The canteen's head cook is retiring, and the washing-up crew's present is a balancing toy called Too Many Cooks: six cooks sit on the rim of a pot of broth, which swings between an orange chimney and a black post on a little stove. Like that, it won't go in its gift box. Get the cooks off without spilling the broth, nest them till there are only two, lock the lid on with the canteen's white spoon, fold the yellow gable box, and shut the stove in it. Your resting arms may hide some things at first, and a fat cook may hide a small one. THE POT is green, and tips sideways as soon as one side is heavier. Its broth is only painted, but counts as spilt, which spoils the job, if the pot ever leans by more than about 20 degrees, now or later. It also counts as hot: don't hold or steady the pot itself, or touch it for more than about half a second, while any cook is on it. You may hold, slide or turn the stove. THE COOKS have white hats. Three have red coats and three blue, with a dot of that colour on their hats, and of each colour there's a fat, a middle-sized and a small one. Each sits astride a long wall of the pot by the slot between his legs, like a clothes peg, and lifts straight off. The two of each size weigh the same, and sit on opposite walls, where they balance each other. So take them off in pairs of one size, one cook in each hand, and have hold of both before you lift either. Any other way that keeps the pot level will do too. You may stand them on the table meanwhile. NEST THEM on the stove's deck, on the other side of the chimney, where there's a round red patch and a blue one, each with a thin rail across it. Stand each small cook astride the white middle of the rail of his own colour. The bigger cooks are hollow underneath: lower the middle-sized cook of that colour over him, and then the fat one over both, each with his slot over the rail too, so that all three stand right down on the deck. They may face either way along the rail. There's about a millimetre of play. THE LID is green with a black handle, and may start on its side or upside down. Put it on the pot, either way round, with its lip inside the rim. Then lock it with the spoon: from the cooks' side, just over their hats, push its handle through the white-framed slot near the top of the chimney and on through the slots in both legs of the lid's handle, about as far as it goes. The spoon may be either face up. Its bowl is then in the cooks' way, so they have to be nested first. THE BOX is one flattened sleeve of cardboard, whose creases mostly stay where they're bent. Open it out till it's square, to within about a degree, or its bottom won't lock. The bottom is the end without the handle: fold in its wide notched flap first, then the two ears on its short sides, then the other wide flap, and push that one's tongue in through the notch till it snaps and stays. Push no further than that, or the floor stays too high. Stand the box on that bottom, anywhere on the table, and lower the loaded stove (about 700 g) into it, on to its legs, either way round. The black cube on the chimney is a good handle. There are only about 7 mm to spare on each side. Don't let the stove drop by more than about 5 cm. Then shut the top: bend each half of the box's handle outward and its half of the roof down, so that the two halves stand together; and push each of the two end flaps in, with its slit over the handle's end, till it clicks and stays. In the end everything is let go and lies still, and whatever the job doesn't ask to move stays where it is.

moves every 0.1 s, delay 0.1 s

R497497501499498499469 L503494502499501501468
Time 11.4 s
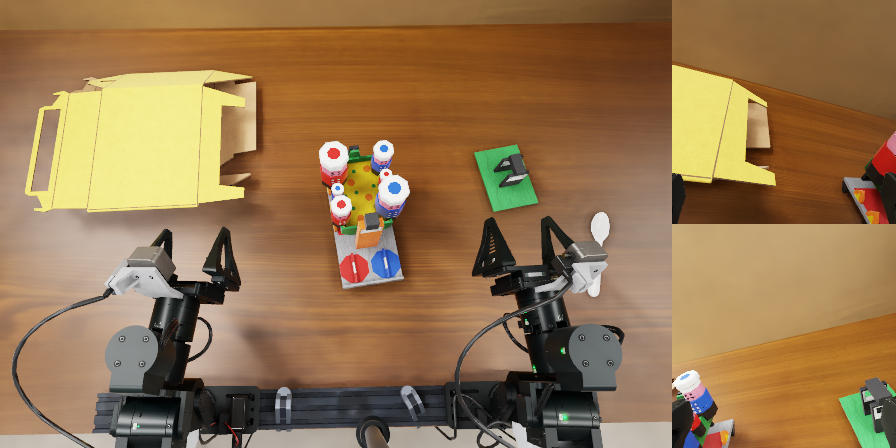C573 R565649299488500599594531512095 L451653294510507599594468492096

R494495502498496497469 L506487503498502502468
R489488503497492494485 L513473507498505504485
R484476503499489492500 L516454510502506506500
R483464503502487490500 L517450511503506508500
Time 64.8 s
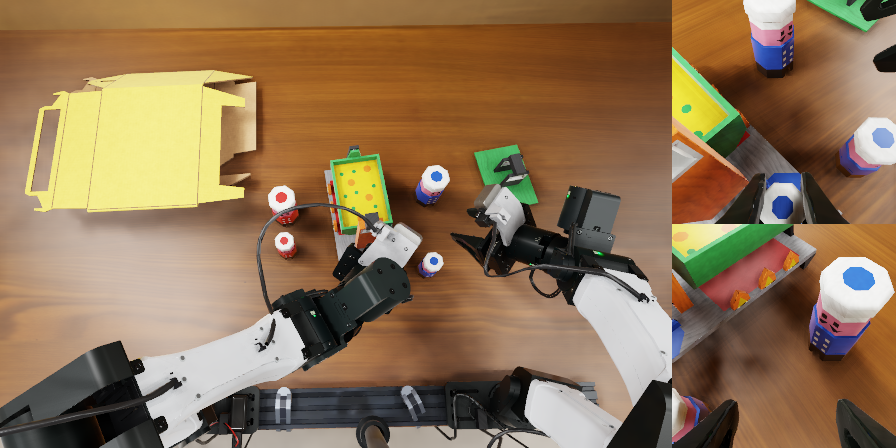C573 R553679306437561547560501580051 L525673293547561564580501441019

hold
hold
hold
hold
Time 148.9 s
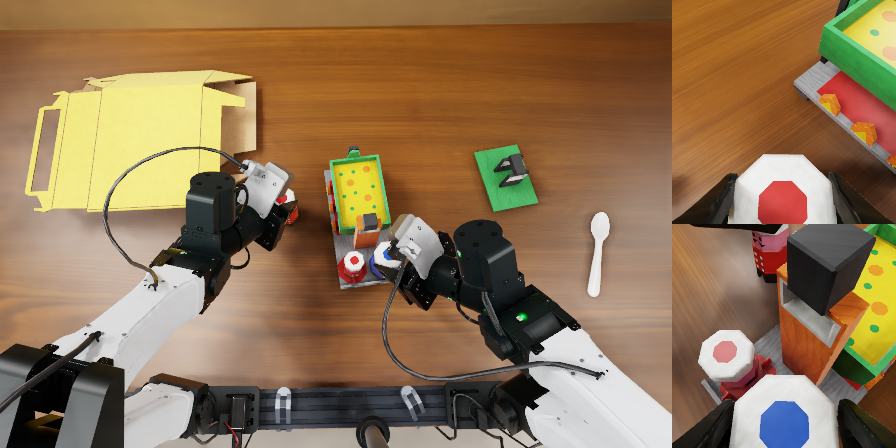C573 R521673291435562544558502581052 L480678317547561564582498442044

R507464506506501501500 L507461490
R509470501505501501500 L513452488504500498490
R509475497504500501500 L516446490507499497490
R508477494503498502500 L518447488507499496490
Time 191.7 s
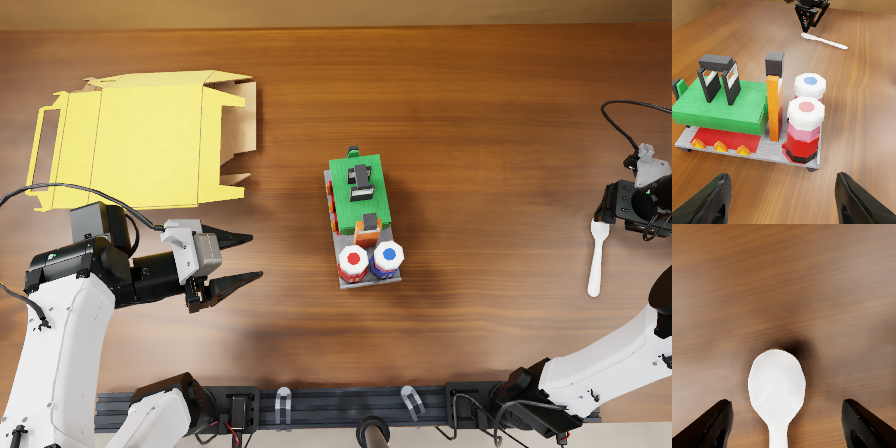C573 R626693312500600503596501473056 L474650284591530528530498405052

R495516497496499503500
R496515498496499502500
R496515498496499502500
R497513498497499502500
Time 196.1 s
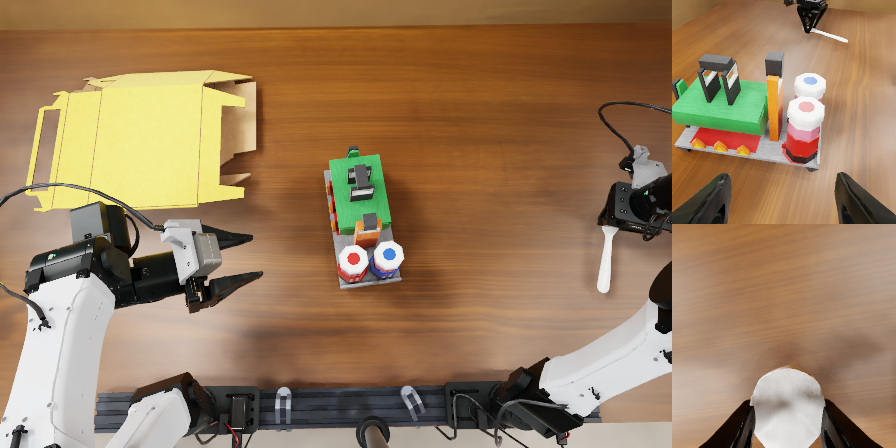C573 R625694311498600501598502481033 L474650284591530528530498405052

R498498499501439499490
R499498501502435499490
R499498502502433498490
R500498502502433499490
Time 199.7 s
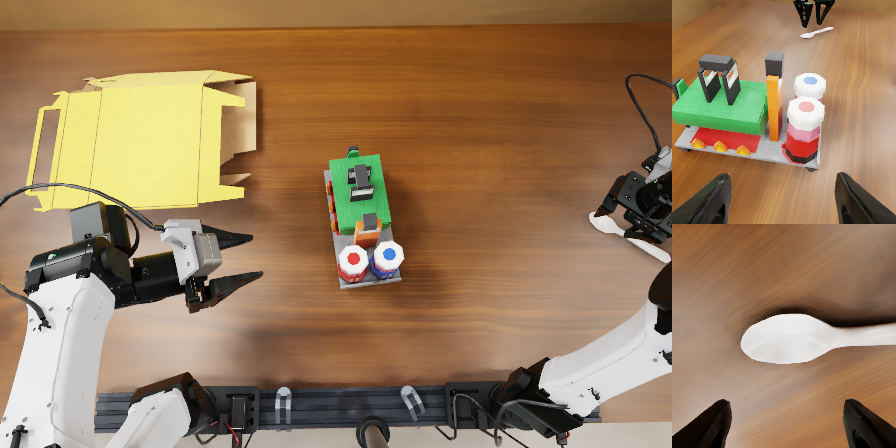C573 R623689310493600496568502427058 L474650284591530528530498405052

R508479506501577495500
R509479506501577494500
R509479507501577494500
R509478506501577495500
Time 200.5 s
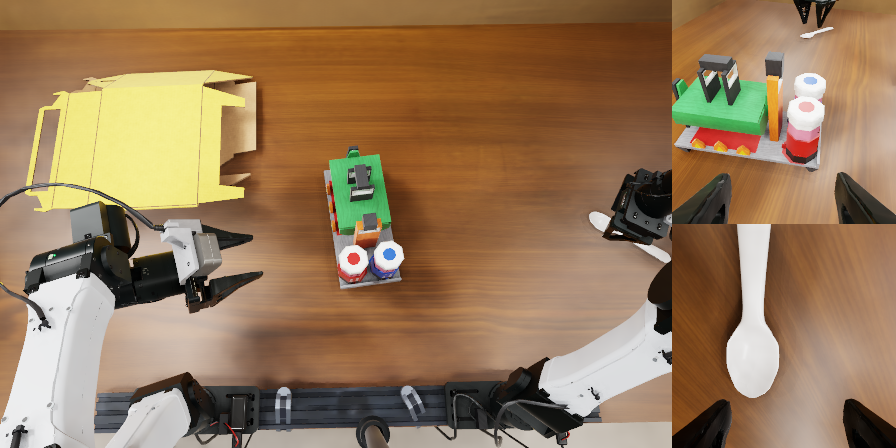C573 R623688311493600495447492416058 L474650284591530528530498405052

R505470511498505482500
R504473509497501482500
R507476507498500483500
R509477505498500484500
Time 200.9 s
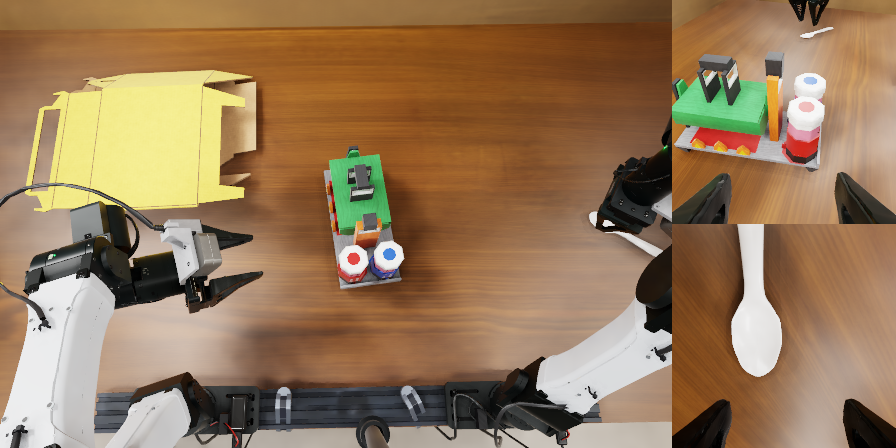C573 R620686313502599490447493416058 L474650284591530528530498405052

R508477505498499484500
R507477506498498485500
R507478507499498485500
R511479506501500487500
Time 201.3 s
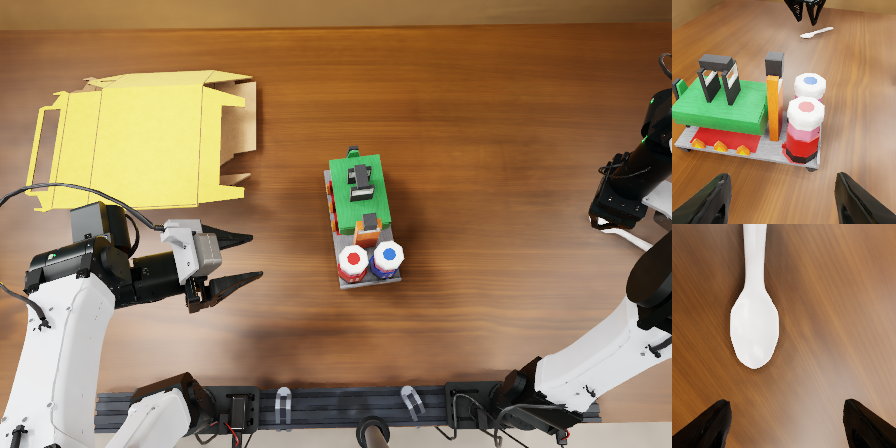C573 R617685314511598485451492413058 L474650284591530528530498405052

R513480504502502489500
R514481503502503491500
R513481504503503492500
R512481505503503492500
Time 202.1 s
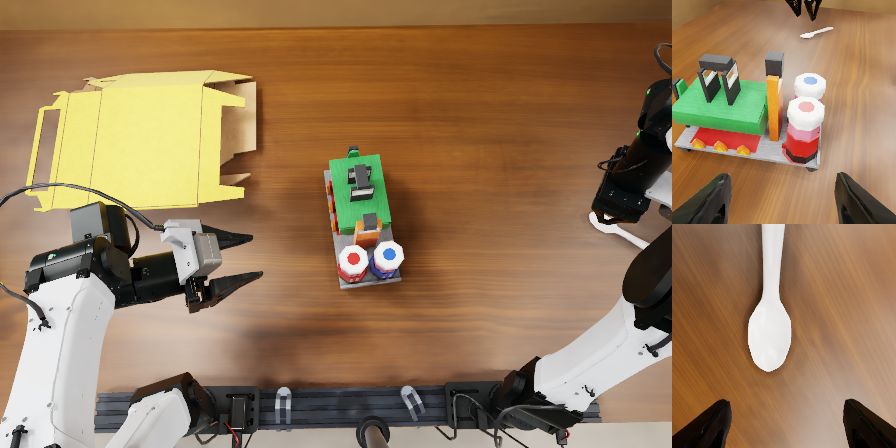C573 R620681315519597485450496413058 L474650284591530528530498405052

R502494501
R500498500
R500499500
hold
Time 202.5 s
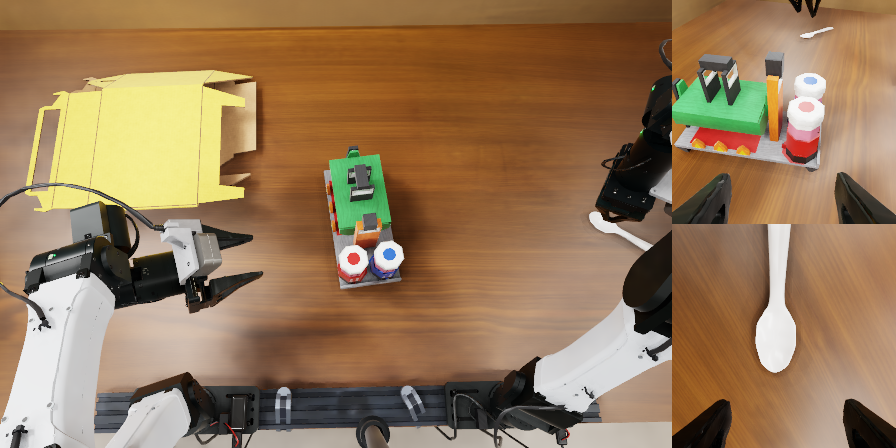C573 R621680315521597486450498414058 L474650284591530528530498405052

hold
R503510494498501502500
R506519488497502503500
R510527487496502503500
R511532486495502503500
R510533486495501504500
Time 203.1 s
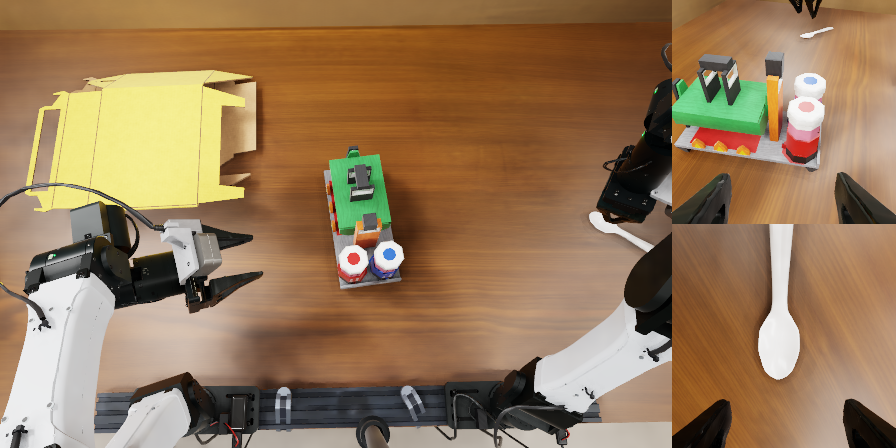C573 R623681315521597487448500415058 L474650284591530528530498405052

R507535489494500504500
R504536490494500504500
R502535491494500504500
R501532490493500504500
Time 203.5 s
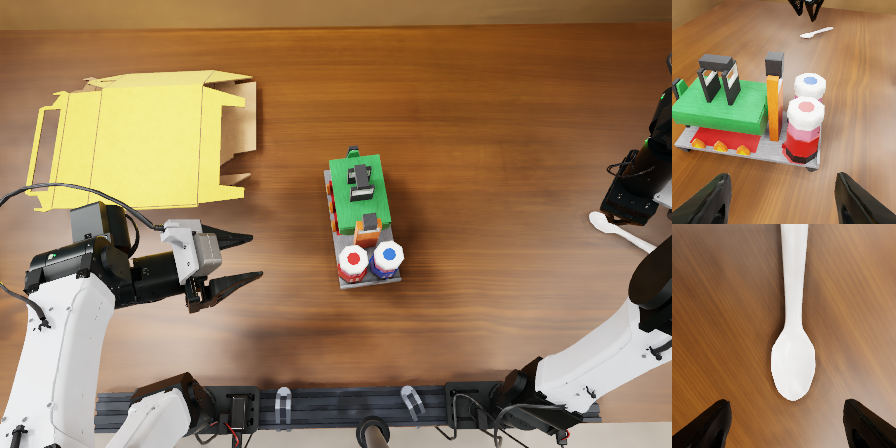C573 R626684315522597489447502415058 L474650284591530528530498405052

R500531491494500504500
R499531492494500504500
R498531492495500504500
R497531491494500504500
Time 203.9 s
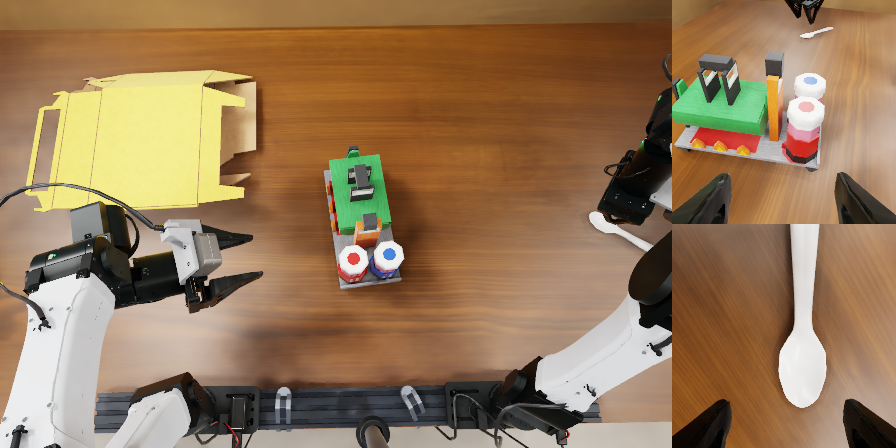C573 R627687317523597490447504416058 L474650284591530528530498405052

R496529489493500504500
R496527488493500505500
R496526488494500504500
R496525489494500504500
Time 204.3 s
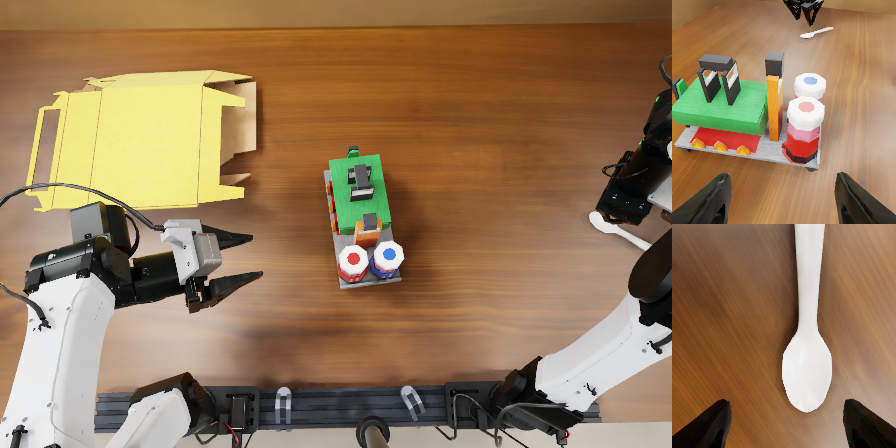C573 R627688317523597490447504416058 L474650284591530528530498405052

R496525488493500504500
R497519490494500504500
R499511494497500502500
R500504497
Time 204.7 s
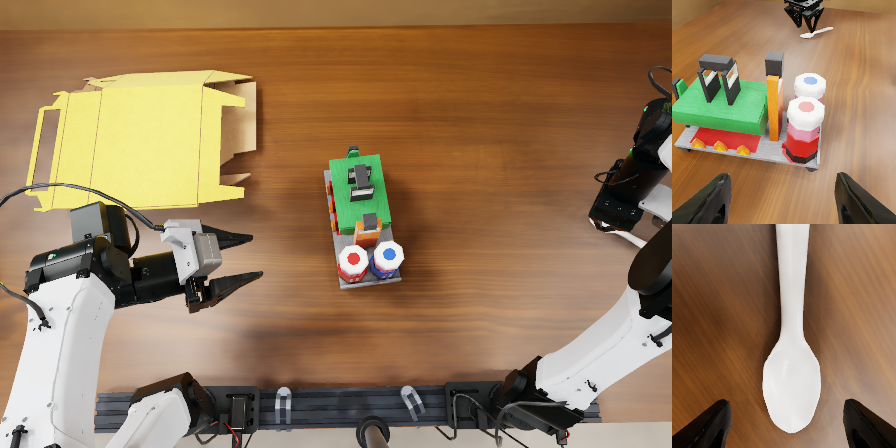C573 R626694315520597485446498416058 L474650284591530528530498405052

hold
hold
hold
R500501500
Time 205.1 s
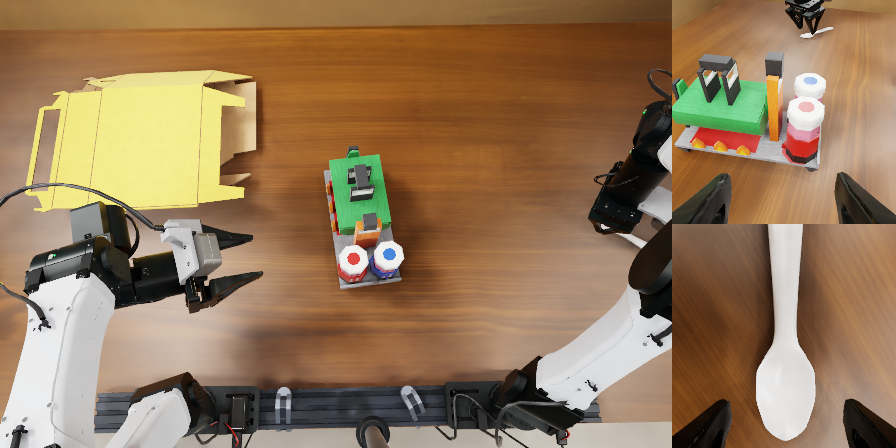C573 R626694314520597484446497416058 L474650284591530528530498405052

R501502500
R501504499
R502505499
R501506498
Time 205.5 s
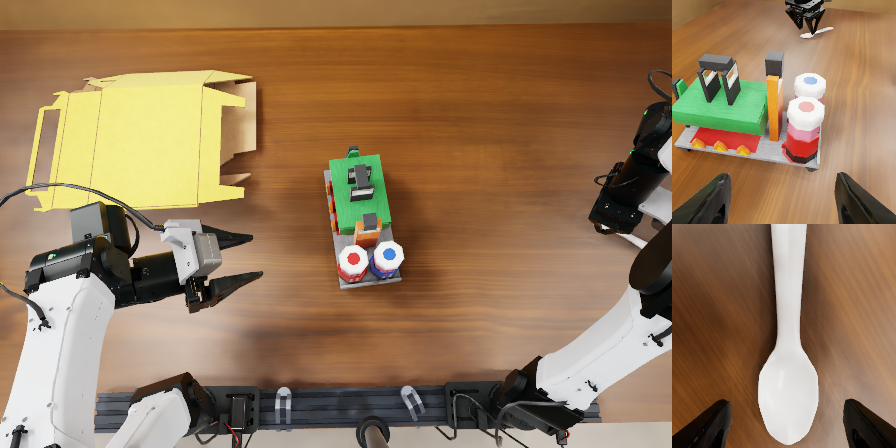C573 R626695314520597485447498415058 L474650284591530528530498405052

R500507499
R499508500
R499508500
R499508499
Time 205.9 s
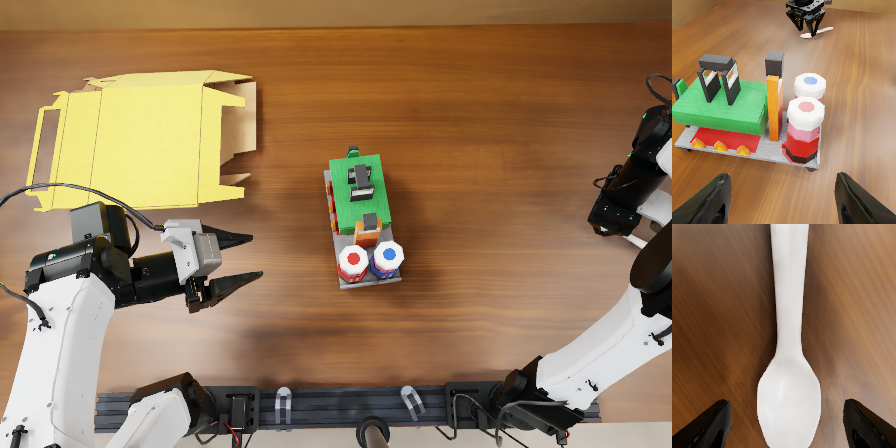C573 R627697314520597485447498416058 L474650284591530528530498405052

R499507500
R499505500
R499503500
R499502500
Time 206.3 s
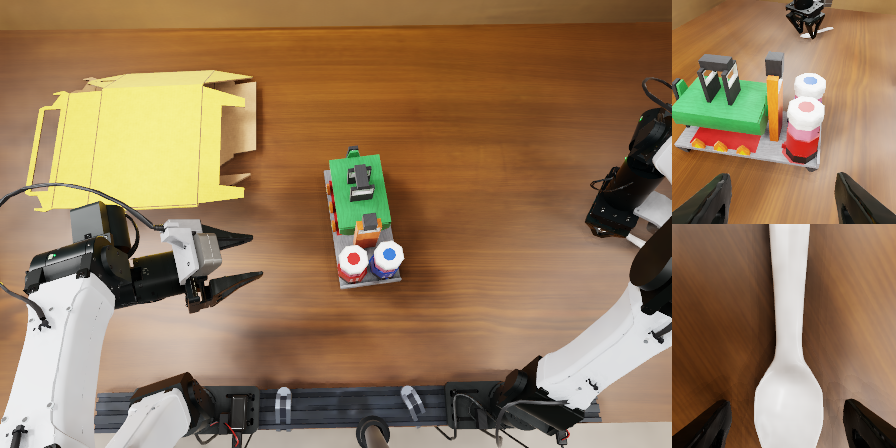C573 R627698314520597485447498415058 L474650284591530528530498405052

hold
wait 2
R499501500500500501463
R499501500500500501462
R499501500500500501482
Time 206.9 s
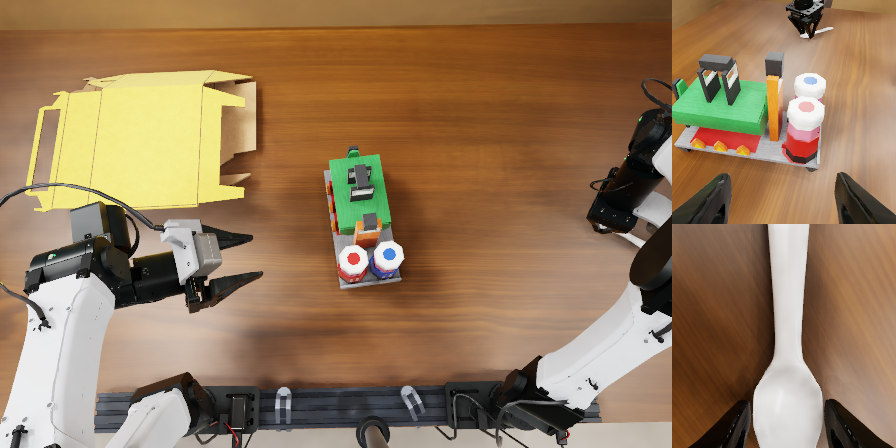C573 R626699314520597485447498415036 L474650284591530528530498405052

R500500500500500501488
R500500500500500501488
R500500500500500501488
R502489505502500499490
R505479510504500498490
R504468511504499498490
R504458512505499497490
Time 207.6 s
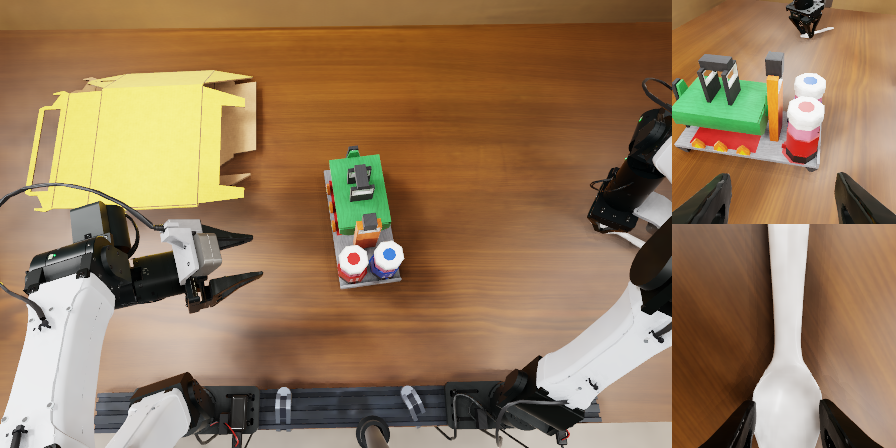C573 R626698313518597484447496415033 L474650284591530528530498405052

R492461504504493497490
R481465496504488497490
R472466489505481497490
R465471487505476496490
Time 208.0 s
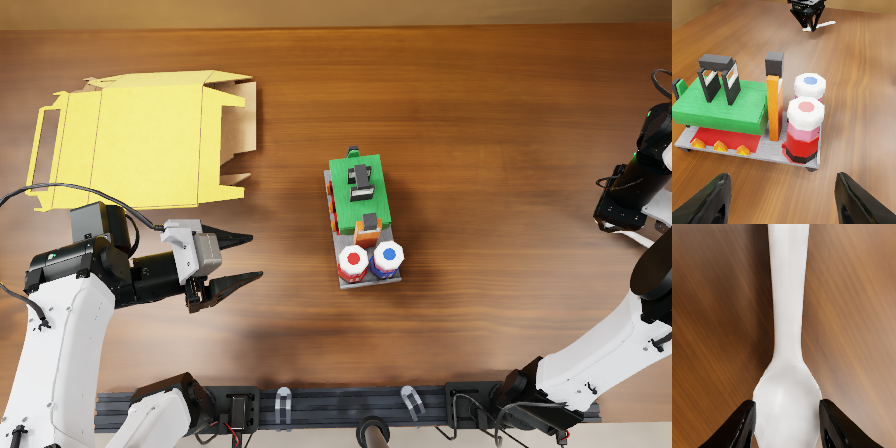C573 R623692311518597484451494413033 L474650284591530528530498405052

R462474487505473497490
R462475486505472497490
R475479493504479497490
R474481493504479498490
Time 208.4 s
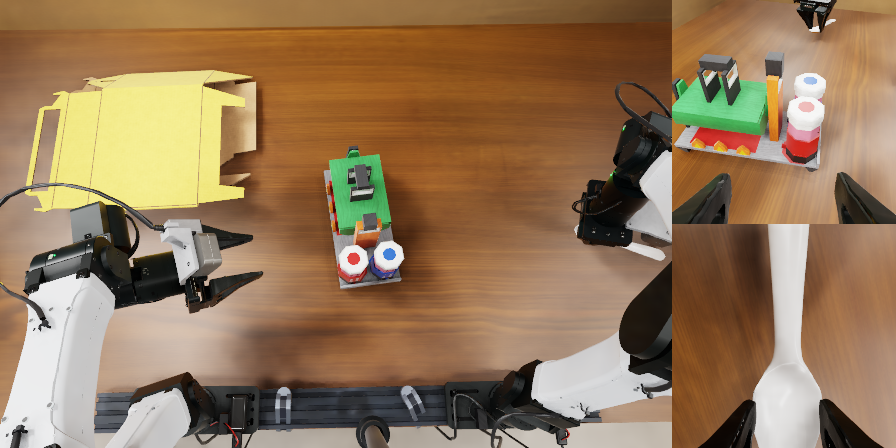C573 R611687304521597491474496403033 L474650284591530528530498405052

R470482490504477498490
R474484491504481499490
R474481492505480498490
R471483487504479498490
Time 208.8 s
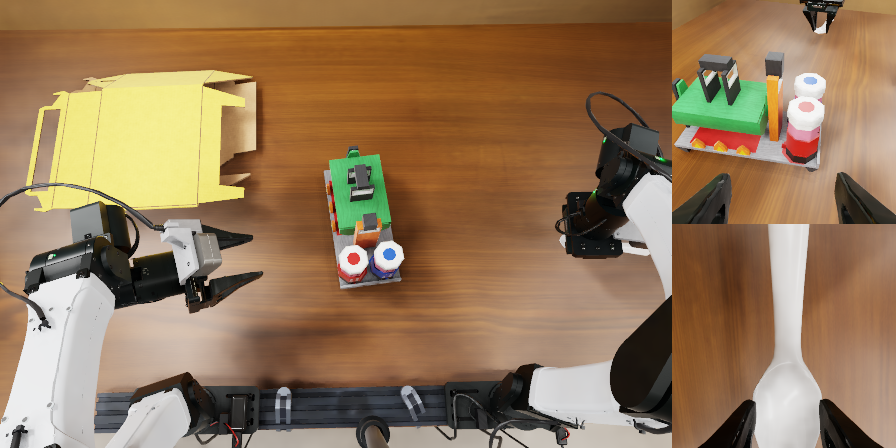C573 R603684299521598496495497400033 L474650284591530528530498405052

R474485489504482498490
R473483488504480498490
R469484484503478498490
R475486488503482499490
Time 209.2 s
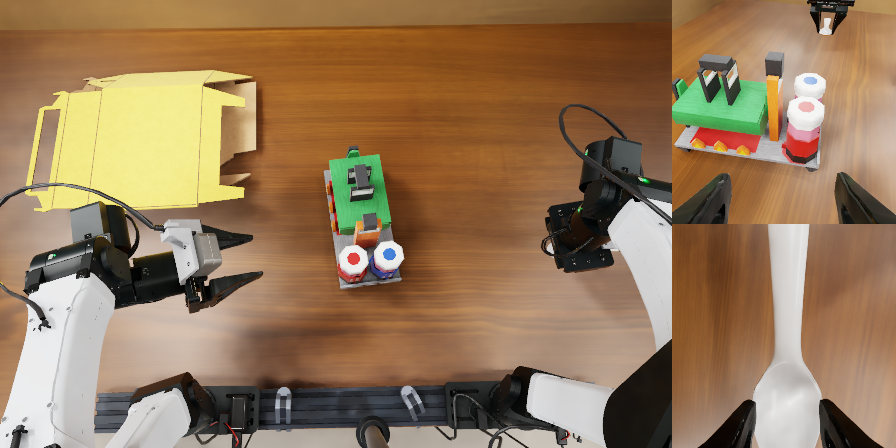C573 R595681295521598501512498401033 L474650284591530528530498405052

R475485488504481499490
R471486484504478498490
R464484479504474498490
R463483479505473498490
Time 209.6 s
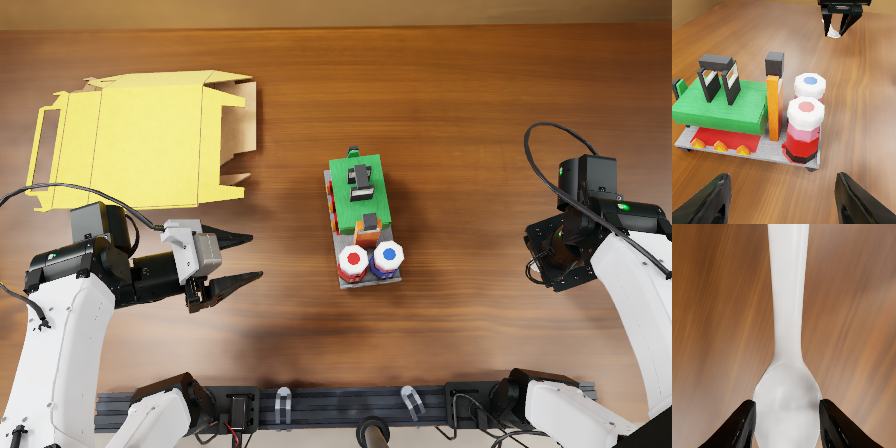C573 R586678289520598506533499406033 L474650284591530528530498405052

R465484480504474498490
R466485479504474498490
R468486480504476497490
R468486479505477497490
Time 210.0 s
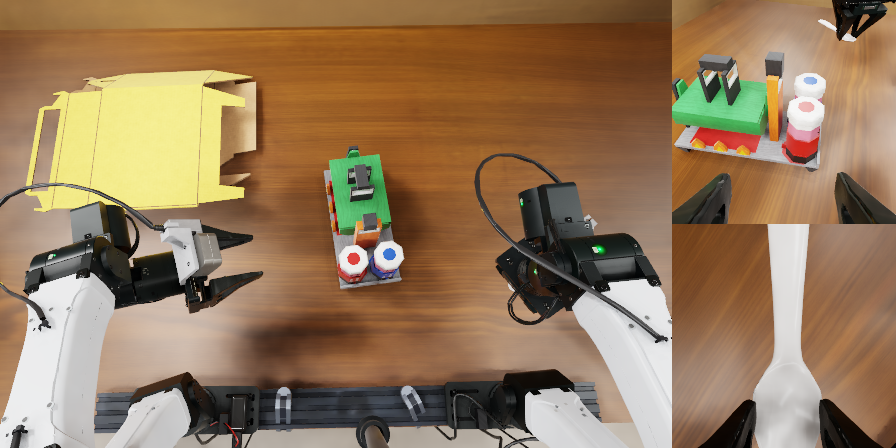C573 R572674280518598514562500422033 L474650284591530528530498405052

R467481483507477498490
R466475487510479499490
R466475487509480500490
R465475488509480501490
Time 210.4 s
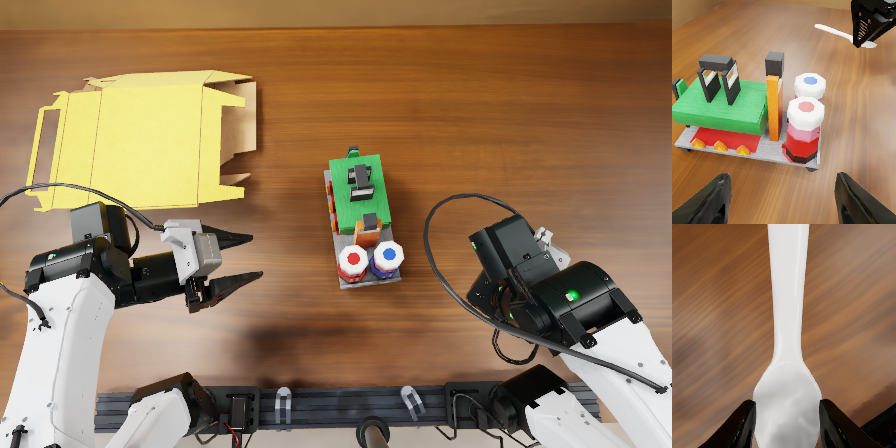C573 R560671272514597518583498445033 L474650284591530528530498405052

R476479495509489502490
R476480493509489502490
R472480489508486501490
R477481494507489502490
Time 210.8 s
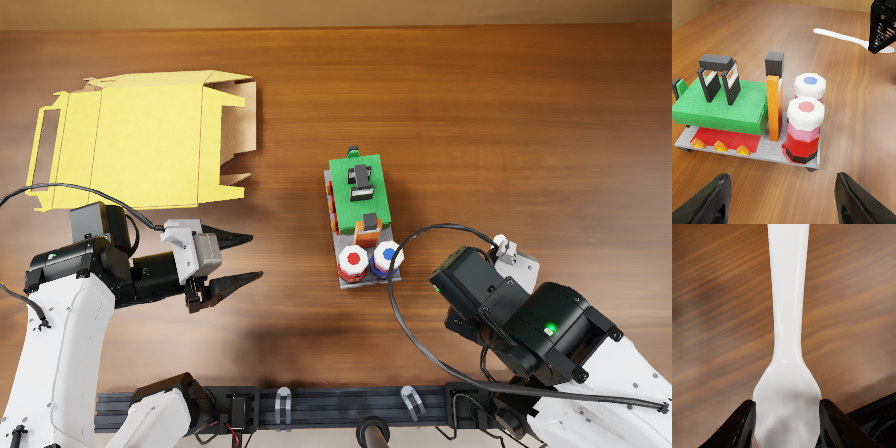C573 R552668267511597522592498461033 L474650284591530528530498405052

R475481493507489503490
R471480489507485503490
R476482492506489503490
R475481492506488504490
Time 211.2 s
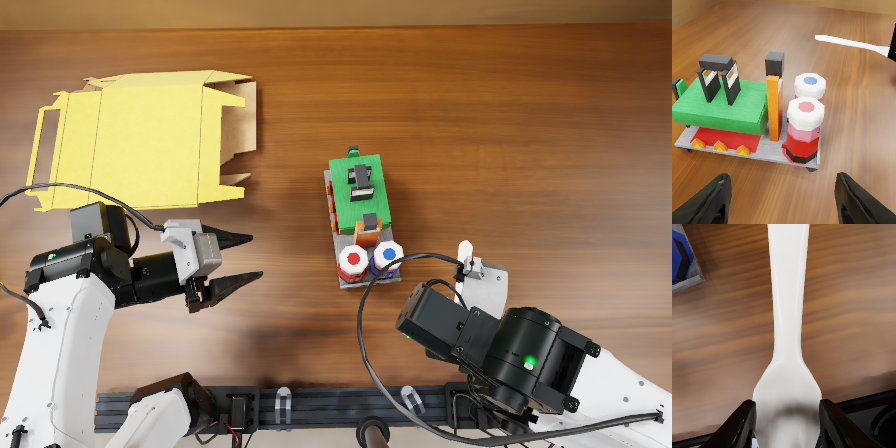C573 R544666262507597524598498479033 L474650284591530528530498405052

R470481488506485504490
R475482491506488504490
R475485493506488503490
R473486493505486503490
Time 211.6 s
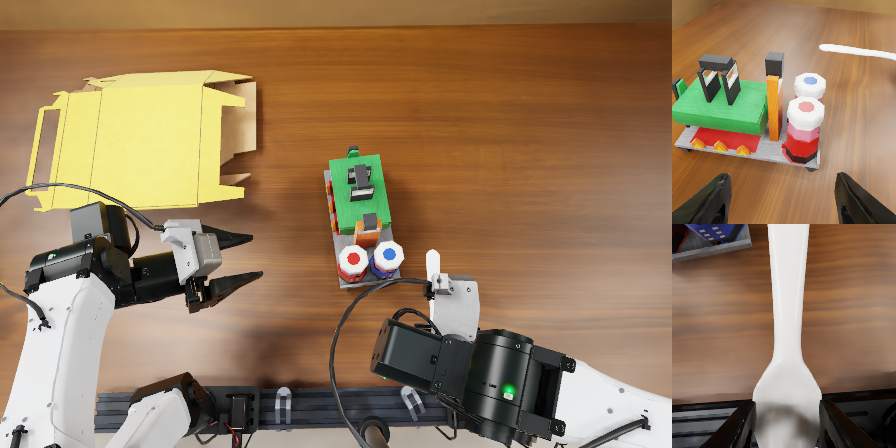C573 R536664257503597526600498496033 L474650284591530528530498405052

R476487495505488503490
R477489500505490503490
R477491504505491503490
R480491505505493503490
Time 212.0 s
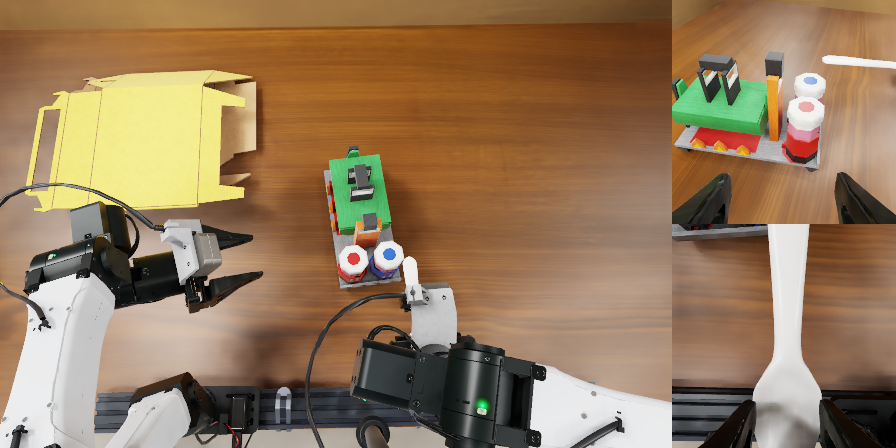C573 R531664255502597526600496507033 L474650284591530528530498405052

R482489507505494504490
R482488509505496505490
R481487510505497505490
R485487509504498504490
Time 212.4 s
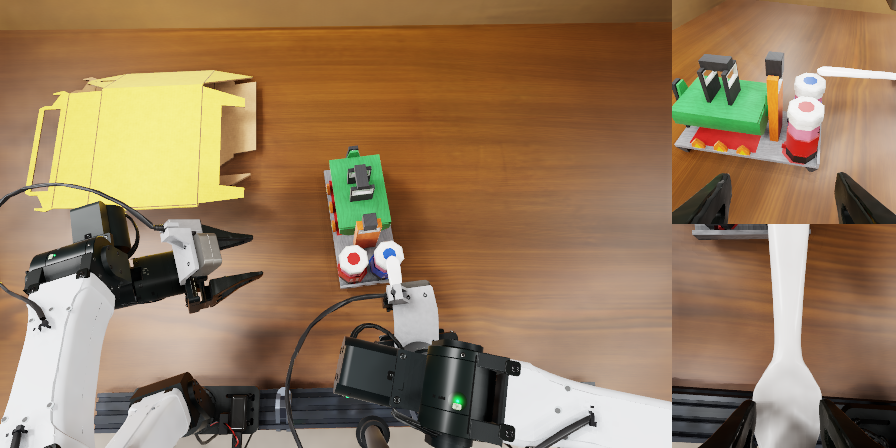C573 R526665256502597526599495512033 L474650284591530528530498405052

R487487509504498505490
R487487511505499505490
R486487511504500505490
R486487511504500505490
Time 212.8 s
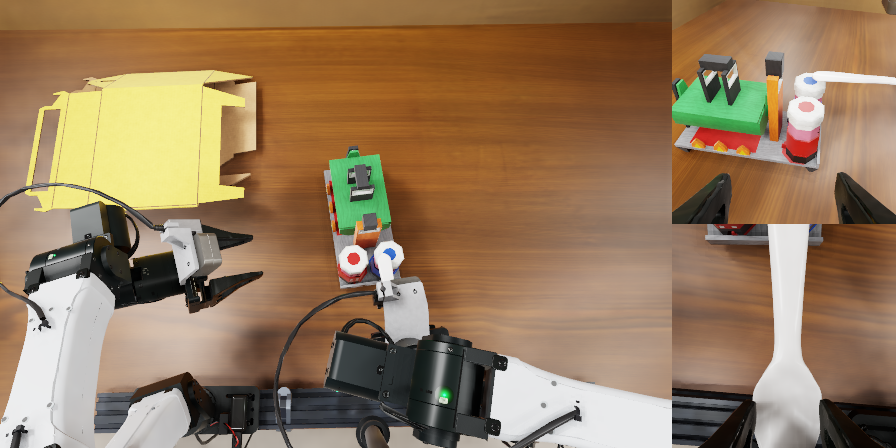C573 R524665257502597526599495513033 L474650284591530528530498405052

R487487510504500505490
R489487508504499505490
R491487507504500505490
R492487506504500505490
